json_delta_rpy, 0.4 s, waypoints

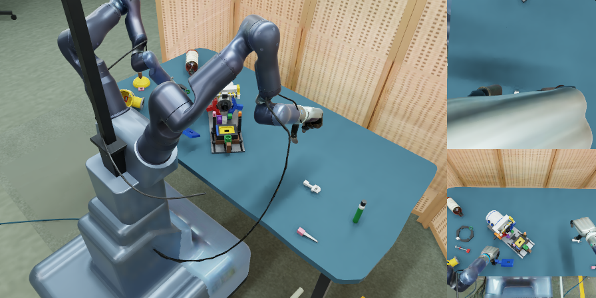R 432 -311 201, -3 17 -98, 98 19 0, 55, tips -13 84 129, -27 129 150, -30 77 98, -43 78 81, -58 81 72. L 272 139 74, -46 -26 -85, 89 -9 -46, 16, tips -4 93 113, 16 108 145, 17 78 90, 32 83 76, 51 85 69. Camera -399 -758 994, 52 50 -69, 70 -71 1

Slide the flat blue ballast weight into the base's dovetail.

{"right": {"position": {"x": 0.0, "y": 0.1, "z": 0.0}, "rotation": {"roll": 0.0, "pitch": 0.0, "yaw": 0.1}, "grip": 0.63, "thumb": {"thumb_x": 0.2, "thumb_y": 0.7, "thumb_z": -0.8}, "index": {"index_x": 0.0, "index_y": -0.2, "index_z": 0.0}, "ring": {"ring_x": -0.1, "ring_y": 0.0, "ring_z": 0.2}}, "left": {"position": {"x": -11.3, "y": -8.8, "z": 0.2}, "rotation": {"roll": 4.2, "pitch": -3.2, "yaw": 16.6}, "grip": 0.00, "index": {"index_x": 0.0, "index_y": -0.1, "index_z": 0.0}}}
